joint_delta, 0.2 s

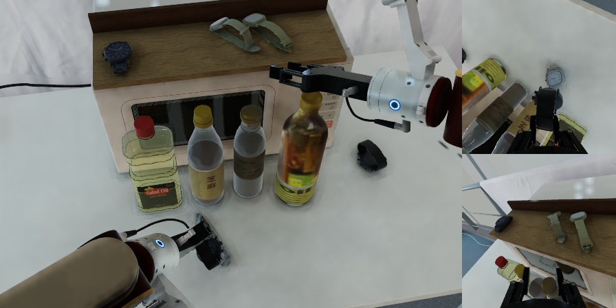R joints 83 53 -82 -96 113 17 -9, 622 -86 324, 71 63 -33, 49 -77 -42, 38. L joints -72 52 87 -111 36 -1 -46, 483 75 112, 50 -40 -77, -19 82 -55, 22. Camera 110 90 833, 59 -11 -80, -18 -98 0

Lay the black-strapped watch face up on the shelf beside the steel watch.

R446531525449547459512501 L524555487474506500601478
